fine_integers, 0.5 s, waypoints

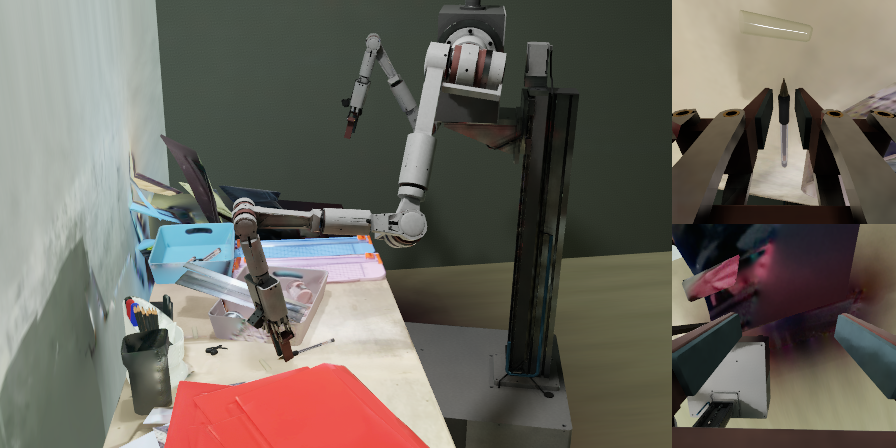R 447 -412 227, 24 0 -97, -1 -100 0, 78. L 404 709 20, -18 -18 -97, 72 -70 0, 21. Base. Camera 28 2158 857, 17 -92 -34, -98 -18 0
44661,-41247,22698,-31138,107,-3873,7799,40402,70938,1996,27834,11757,-3629,2060,0,0,0

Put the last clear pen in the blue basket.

44663,-41237,22701,-31137,105,-3871,7799,40360,70893,1909,27835,11753,-3645,251,0,0,-6
